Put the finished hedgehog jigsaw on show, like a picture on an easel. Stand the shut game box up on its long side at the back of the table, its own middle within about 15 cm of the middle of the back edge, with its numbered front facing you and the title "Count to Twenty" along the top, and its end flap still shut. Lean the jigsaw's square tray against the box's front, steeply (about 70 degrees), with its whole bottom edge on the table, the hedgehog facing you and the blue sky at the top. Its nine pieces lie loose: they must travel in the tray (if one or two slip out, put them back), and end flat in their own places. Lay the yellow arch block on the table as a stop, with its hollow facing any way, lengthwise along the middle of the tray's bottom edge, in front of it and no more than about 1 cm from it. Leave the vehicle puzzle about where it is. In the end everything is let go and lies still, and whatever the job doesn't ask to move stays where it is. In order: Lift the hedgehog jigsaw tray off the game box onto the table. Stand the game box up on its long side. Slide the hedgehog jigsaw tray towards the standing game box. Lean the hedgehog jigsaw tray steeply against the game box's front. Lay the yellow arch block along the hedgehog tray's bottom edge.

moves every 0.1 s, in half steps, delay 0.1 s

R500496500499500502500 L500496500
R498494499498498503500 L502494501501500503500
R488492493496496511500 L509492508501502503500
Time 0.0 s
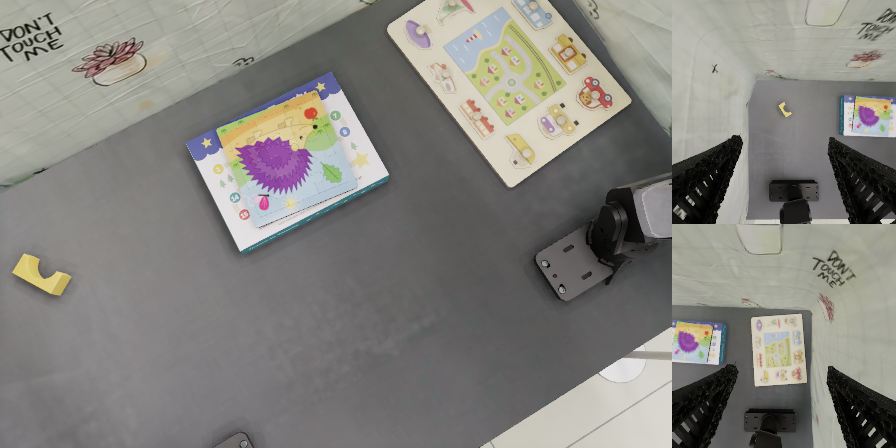C579 R558625350476589539587502549094 L406621259477588542587499548094

R475490488495492518500 L517492514500502504500
R452500475486490524500 L535508532494504499500
R435514465478488526500 L546522540489502496500
R441518466477490524500 L535524532490496494500
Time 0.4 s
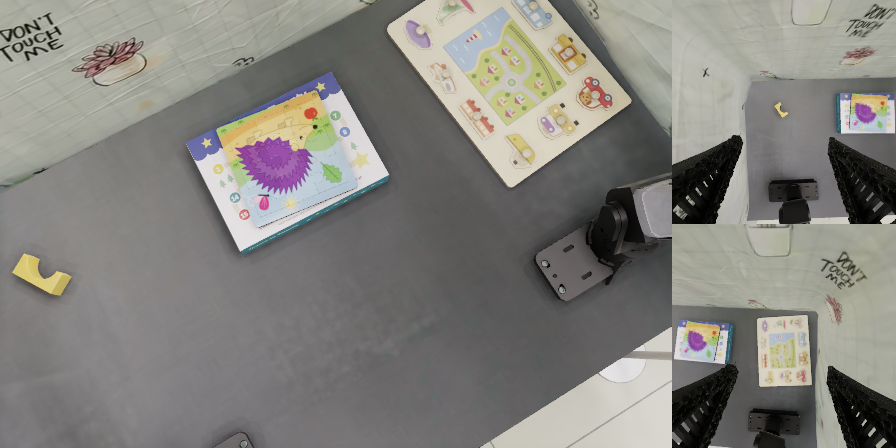C579 R554625349469588536585509551094 L411622264480589542590500543094

R433534459468492519460 L533536531486492492460
R431544456462494518460 L536544530483490493460
R431546456462494515469 L539550532482494492460
R432550454462496515489 L541556533480492491460
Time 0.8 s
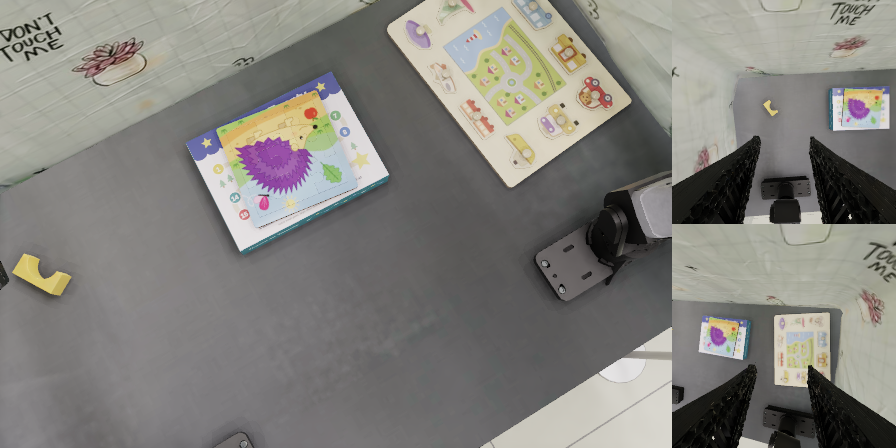C579 R545630344462590523582521554050 L419628270485592535591499541046

R432550454464498514494 L538556534481490494460
R429550455468498516500 L544556537482492495474
R426550460472498516500 L544560539484492496491
R425550462474498517500 L542560540488492497500
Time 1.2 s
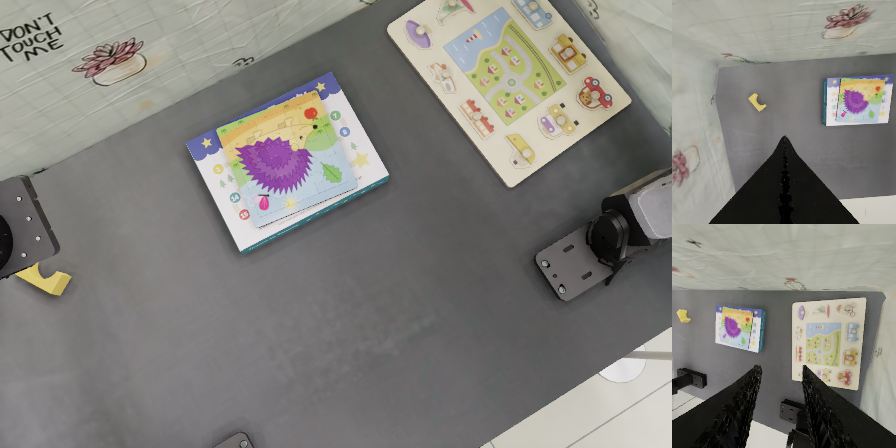C579 R536639338459591508580531552044 L427637276490596526592499540000

R422550462476498518500 L542562543489492498500
R421550464477498519500 L542562547491492499500
R420550466477500519500 L542564547492492498500
R420548466477500519500 L542564547492492498500
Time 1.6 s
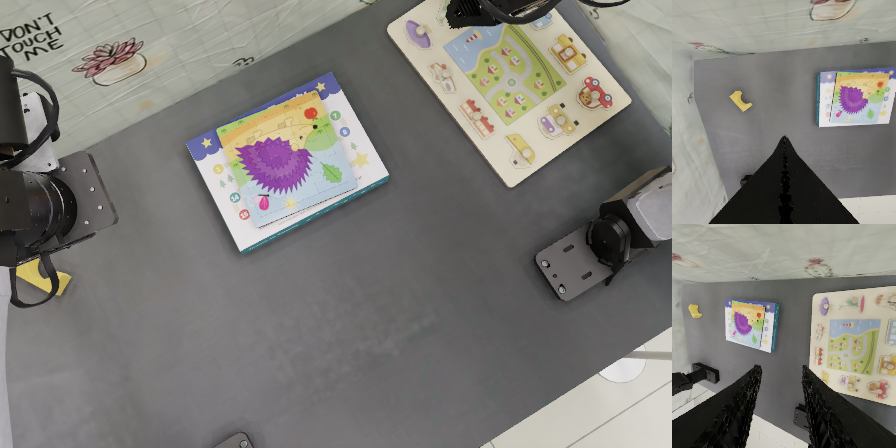C579 R527647333455589500577539550044 L434646282492598520592499540000

R420550466476500521500 L542566547491494499500
R420550466476498521500 L545566546491494499500
R420550466476498521500 L545568546491494499500
R420550466476498521500 L542570543489494498500
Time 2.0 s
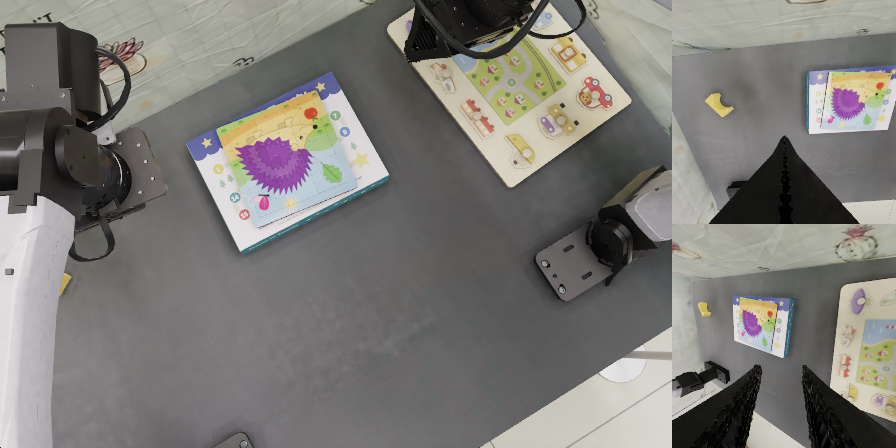C579 R516658327450586490574549547044 L443657290495599515592499539000

R421550464476496521500 L543570541489496498500
R424550463475496520500 L543570541489496498500
R426552464474496522500 L545568542490498497500
R429554464471496523500 L545568542491498495500
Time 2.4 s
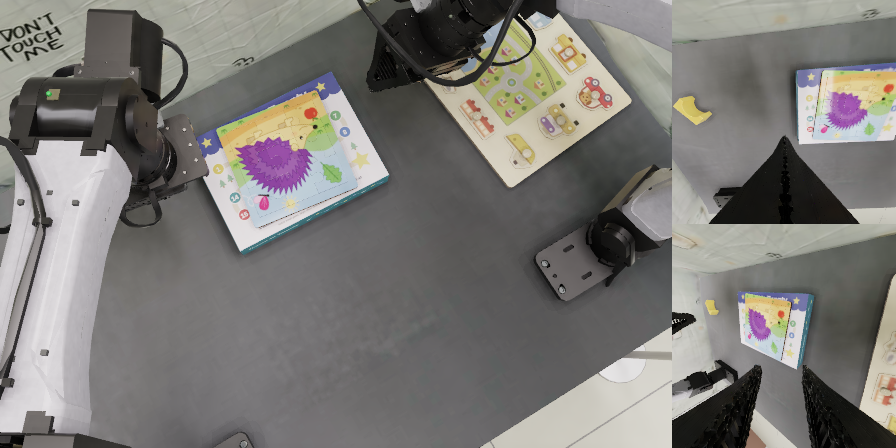C579 R507666323445582482570556543044 L449668295496600508592501539000

R437546469474496522500 L540554539494496494500
R443546472473494524500 L539552536492498493500
R449544473472494525500 L537552533492498493500
R463530476476494521500 L528538523494498494500
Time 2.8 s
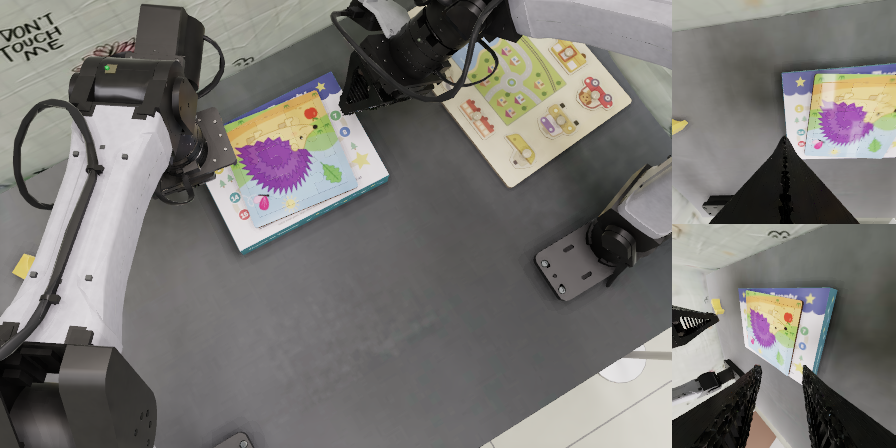C579 R500676320440576473566565537044 L454678300496600503592502538000

R472522477478494518500 L521532512492498493500
R476512482480492519500 L516524509492498493500
R483518481484492516500 L512528507494498494500
R492528482485494510500 L510532503496498495500
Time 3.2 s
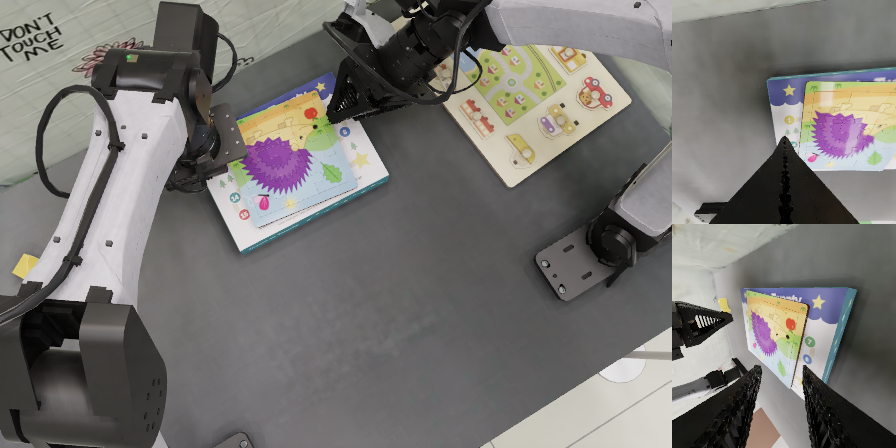C579 R496682318436569466560573533044 L456684303499600500593501538000

R497526482489496507500 L507532500
R494522487492496507500 L506534494
R498518487491498504500 L506536490492498498500
R500518488490498501500 L505534487491498499500
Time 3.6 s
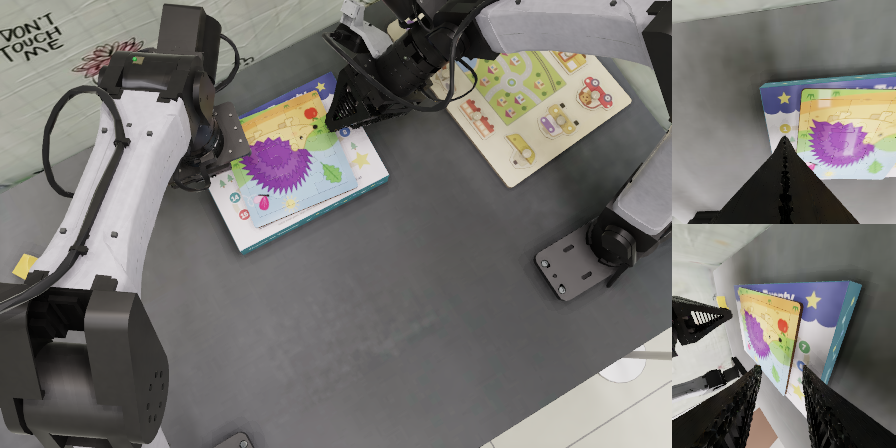C579 R495686318435568465559574533044 L456687304500600502593500538000

R504518486490498501500 L505532487491498499500
R504516486490498501500 L504526484491498499500
R508520486489498498500 L504524484491498499500
R511526485490500494500 L505524482489498498500
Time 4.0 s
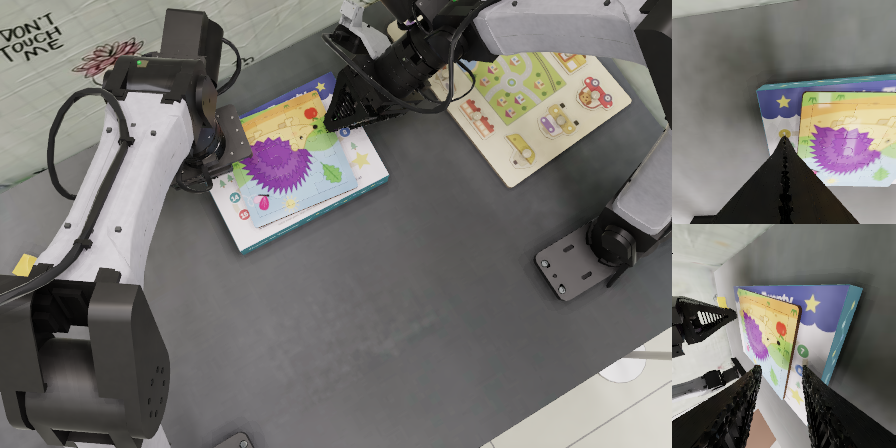C579 R495686318434567466558574533044 L456689305500600502593500538000

R512528484488500493500 L505524482489498498500
R512528484488500493500 L504522481489498498500
R513528485488500493500 L505520482489498498500
R513528485489500491500 L504518484491498499500
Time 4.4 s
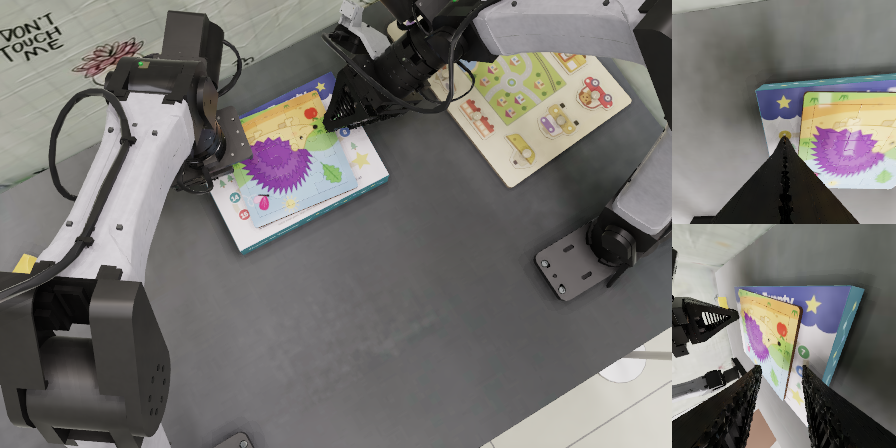C579 R495686318434566465558575533044 L456690305500600502593500538000

R513528485489500491500 L504518484491498499500
R513528485489500491500 L504516484491498499500
R513528485489500491500 L505516482489498498500
R513528485489500491500 L505516482489498498500
R513528485489500491500 L504516484491498499500
R513528485489500491500 L504516484491498499500
R513528485489500491500 L504516484491498499500
R513528485489500491500 L505516482491498499500
R513528485489500491500 L505516482489498498500
R513528485489500491500 L504514484491498499500
R513528485489500491500 L504512486492498498500
R513528485489500491500 L504510486494498499500
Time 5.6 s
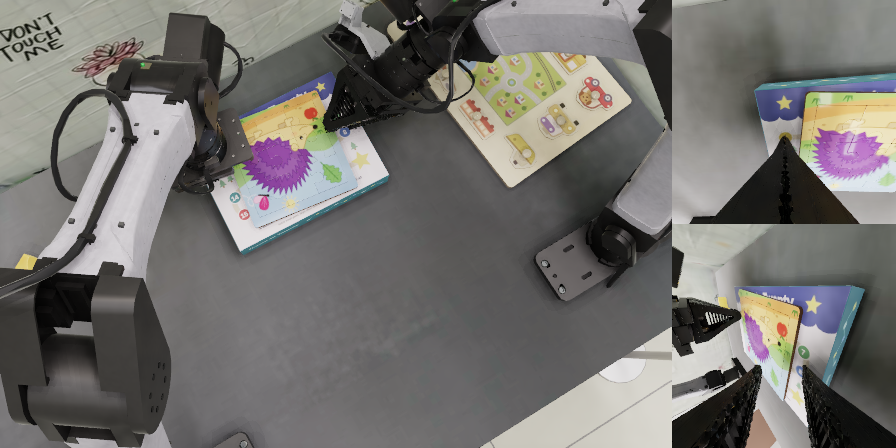C579 R495686318434566465558575533044 L456691304500600501592500538000

R513528485489500491500 L505508487494498499500
R513528485489500491500 L503508488494498499500
R513528485489500491500 L504506489494498499500
R513528485489500491500 L504506489494498499500
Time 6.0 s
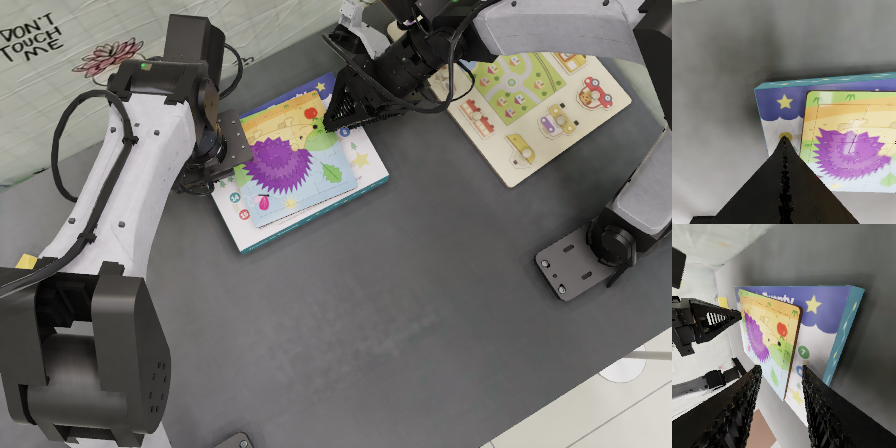C579 R495686318434566465558575533044 L456691304500600500592500538000

R513528485489500491500 L504506489494498499500
R513528485489500491500 L504506489494498499500
R513528485489500491500 L504506489494498499500
R513528485489500491500 L504506489494498499500
R513528485489500491500 L503506490494500499500
R513528485489500491500 L503506490494500499500
R510522490490498494500 L521504496497500498500
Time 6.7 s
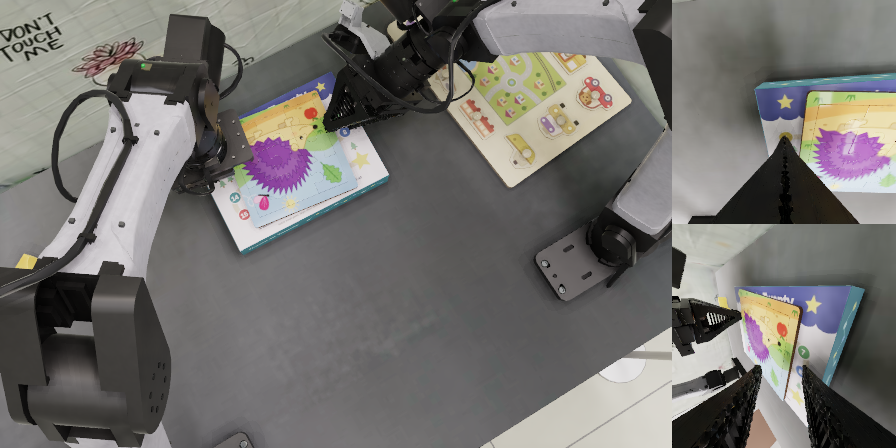C579 R495686318434566465558575533044 L456691304500600500592500539000

R508518493490496494500 L534504501498498496500
R507516495490496494500 L539502504
R505514491491494495500 L544500507
R506512490491494495500 L541500510
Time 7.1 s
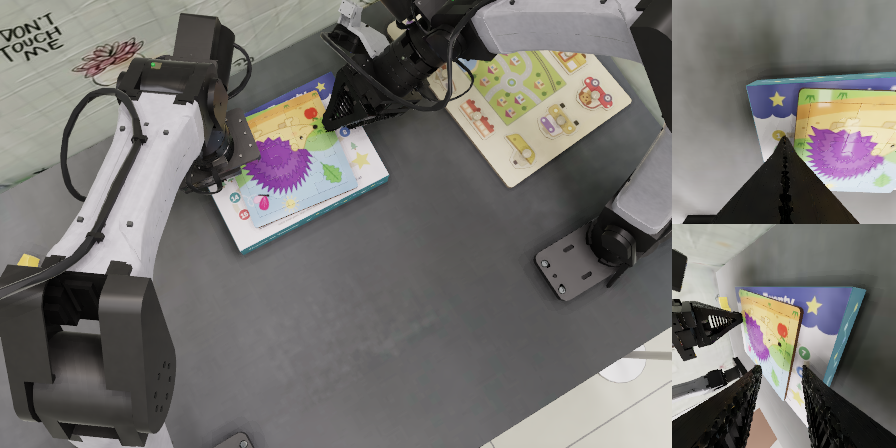C579 R494686318434566464558575532044 L460691304500600500592500540000

R506512490493494496500 L536504509
R505512491493496496500 L528502507
R505510491492496498500 L528504507
R503510490492496498500 L530502508499502495500
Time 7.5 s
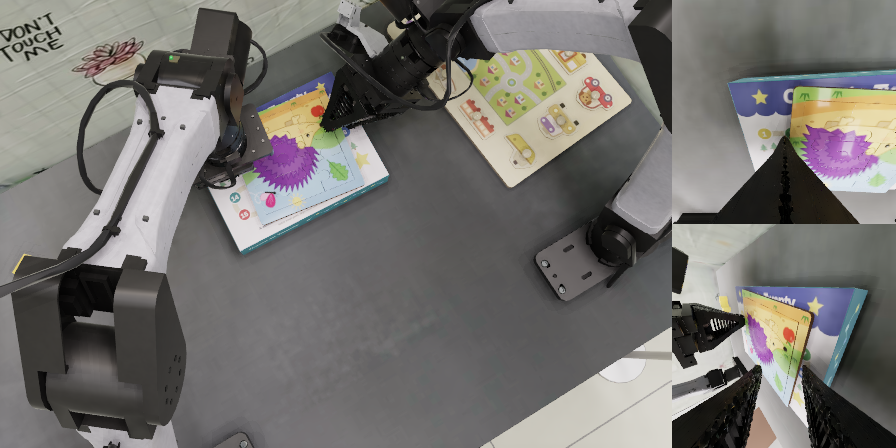C579 R494686318434566464557575532044 L462691305499600500591501541000

R502508489492494498500 L533502510500504496500
R500508488492494498500 L535506511500504496500
R500506488491494499500 L535506511501504494500
R500508488491494499500 L535506511501504494500
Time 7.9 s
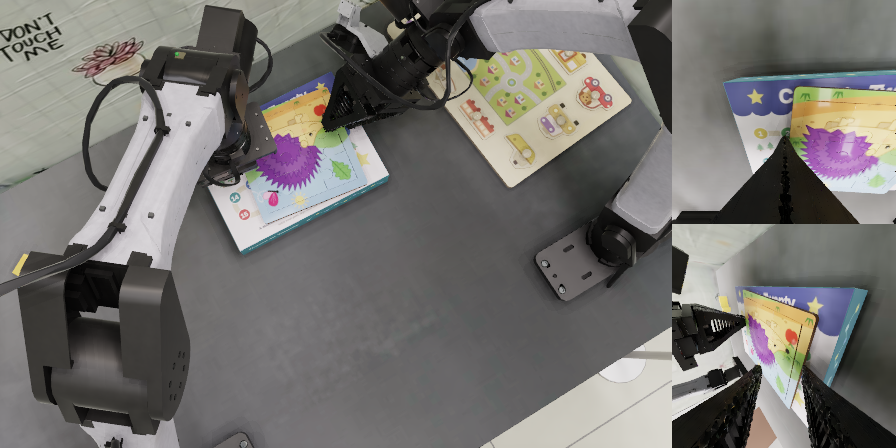C579 R494686318434566464557575532044 L463691306499600499591502541000

R502506489493496500500 L535506511502504492500
R502506489493494500500 L535506511502504492500
R501506491494496499500 L535504511502504492500
R500500500500500500500 L500500500500500500500
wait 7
R492498491495496504500 L517506507503502495500
R482494483493492508500 L531512511504504489500
R484496484493492508500 L530512512504504489500
R484496484493492508500 L529512510503502490500
R480490482501484514500 L532510512504504489500
R478484478510478522500 L538508515506504485500
R477480475524476530500 L538508515506504485500
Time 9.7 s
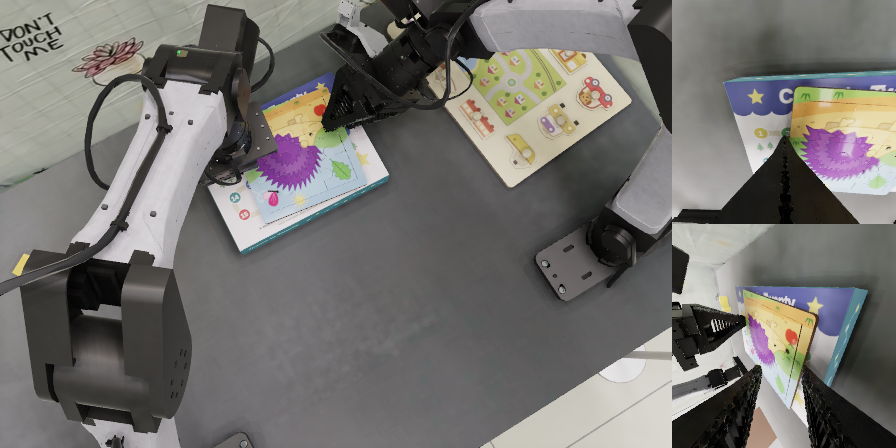C579 R494686318434566464557575533044 L463691306498600498591502541000

R479478472537476540500 L538508515505504487500
R477474471547478547500 L538508515506504485500
R475470472551480548500 L538508515506504485500
R470466471548494541500 L538508515506504485500
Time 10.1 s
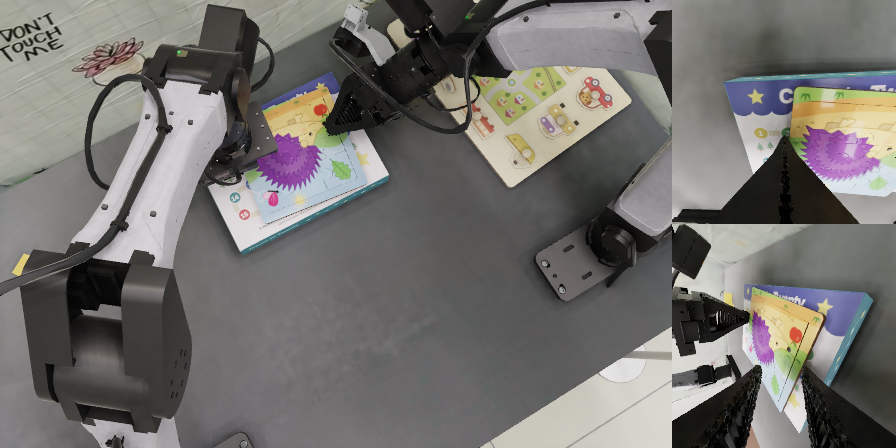C579 R495686317427562472545575548044 L463691306498600498591503541000

R463462472543506538500 L538508515506504485500
R459460474529520533500 L538508515506504485500
R454458476514528529500 L538506515506504485500
R452458479501532526500 L536506514505504487500
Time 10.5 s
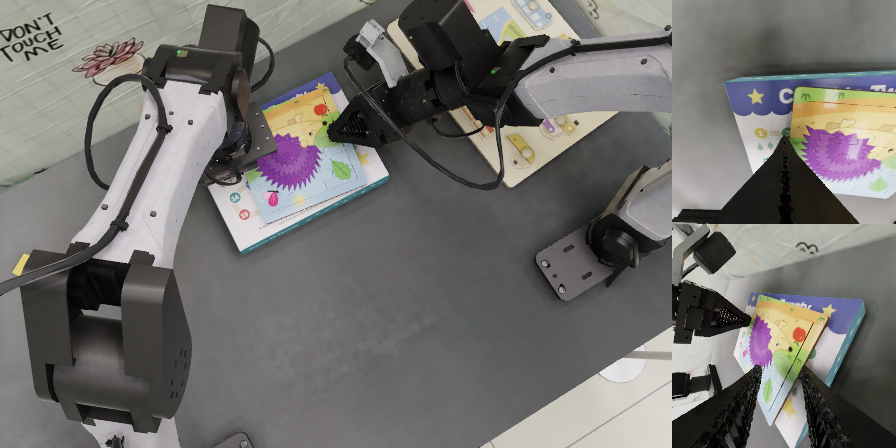C579 R495686317420560493546569556044 L463691306498600498591503541000

R452458479495536525500 L534506513505504487500
R455462479486536524500 L531508511504504489500
R461464480479534525500 L529508510504502489500
R467470481467522525500 L531508511505502487500
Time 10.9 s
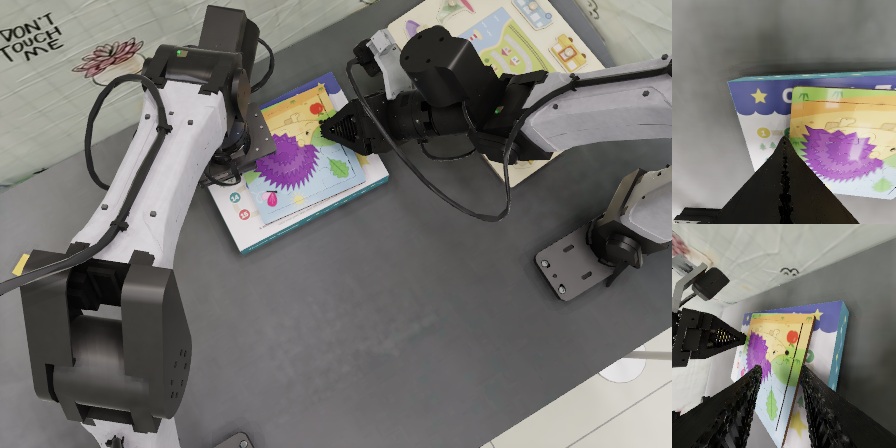C579 R493686318419558511556569545044 L462691305497600498591504541000

R473476482456512525500 L532508512505504487500
R476478482449498528500 L532508512505504487500
R479480481445488531500 L532508512505504487500
R486480488447478525500 L532506512505504487500
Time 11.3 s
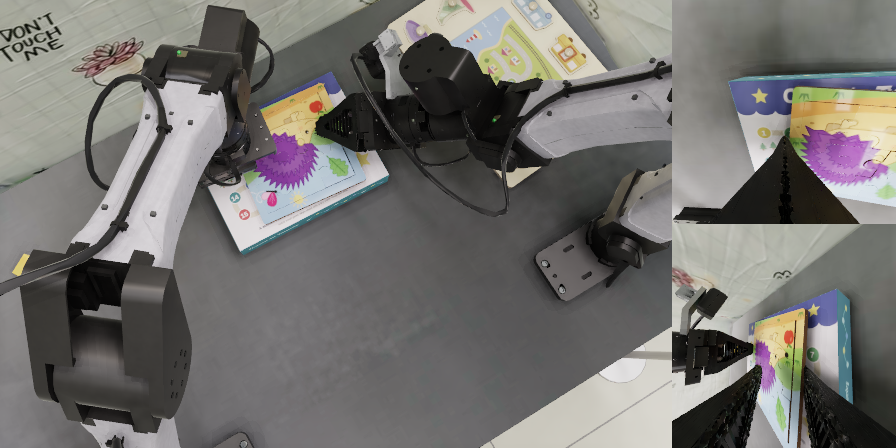C579 R491686318416553508553582523044 L462691305497600498591504542000

R488478489451470520500 L532506512505504487500
R487468486461456517500 L532506512505504487500
R488460481468448516500 L531506513505504487500
R490462478480456514500 L531506513505504487500
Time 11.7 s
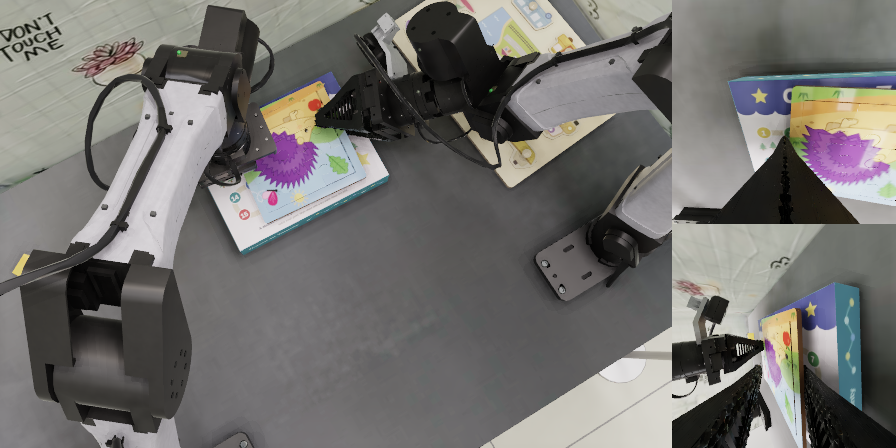C579 R490684319412546487545588510044 L462691305497600498591504542000

R496466475486452513484 L531506513505504487500
R503474471485448510484 L531506513505504487500
R502480480488458509491 L531506513505504487500
R503480479485460510490 L531506513505504487500
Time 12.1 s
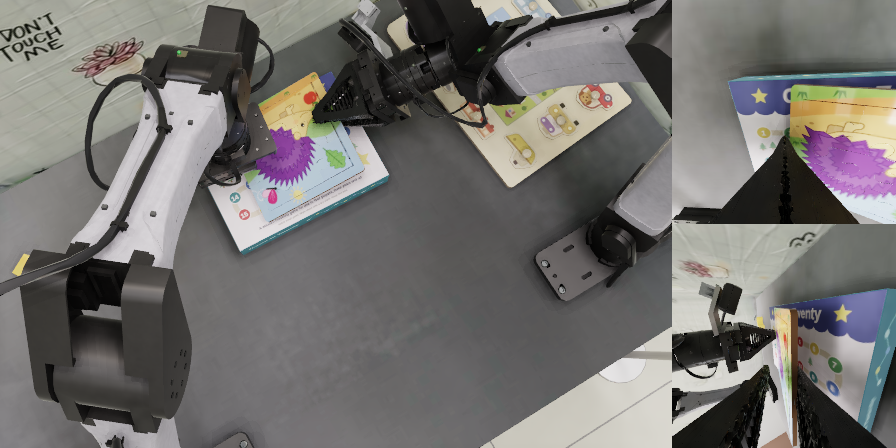C579 R489680319414542471540591513028 L462691305497600498591504542000

R504482472483460509490 L531506513505504487500
R499480478484466507491 L531506513505504487500
R498476480487472506500 L531506513505504487500
R500478479488480505500 L531504513505504487500
